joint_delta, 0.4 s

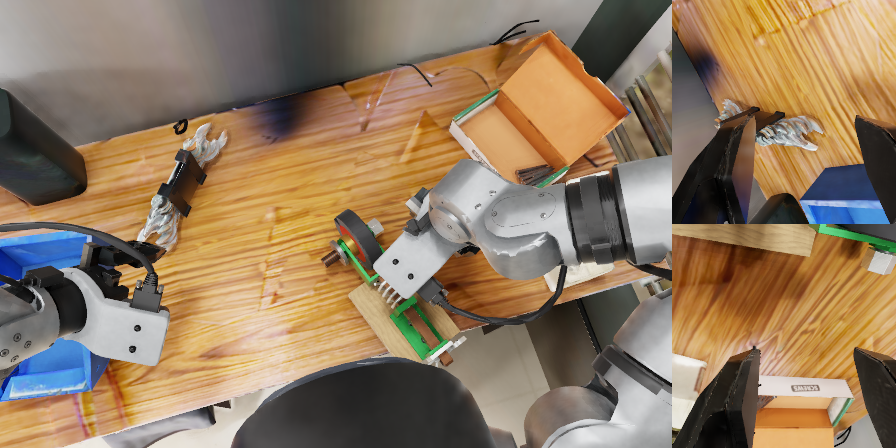R joints -118 -72 112 -42 25 45 50, 238 -147 109, 17 -9 -98, 86 51 11, 52. L joints -83 104 -78 -16 -16 -25 -48, 258 166 145, 29 -49 -82, -68 50 -53, 55. Camera 87 15 698, 30 -8 -95, -27 -96 0

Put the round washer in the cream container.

R515603422490599639436501 L500500500500500500500501
